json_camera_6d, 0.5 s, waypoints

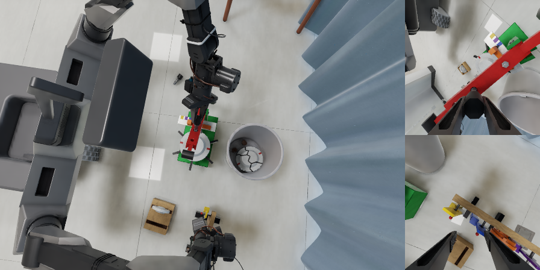R 1 363 793, 1 19 98, 30 93 -19, 45. L -17 -54 703, -15 76 63, 74 -33 58, 26. Camera 1080, 0 -16 -99
{"right": {"position": [0.001, 0.363, 0.793], "rotation": [0.953, -0.300, 0.051, 0.304, 0.934, -0.186], "gripper": 0.045}, "left": {"position": [-0.017, -0.054, 0.703], "rotation": [-0.650, -0.554, 0.520, 0.745, -0.329, 0.580], "gripper": 0.026}}

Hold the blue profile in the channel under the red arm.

{"right": {"position": [-0.008, 0.390, 0.782], "rotation": [0.964, 0.262, -0.045, -0.266, 0.941, -0.208], "gripper": 0.045}, "left": {"position": [-0.017, -0.054, 0.703], "rotation": [-0.650, -0.554, 0.520, 0.745, -0.331, 0.580], "gripper": 0.000}}
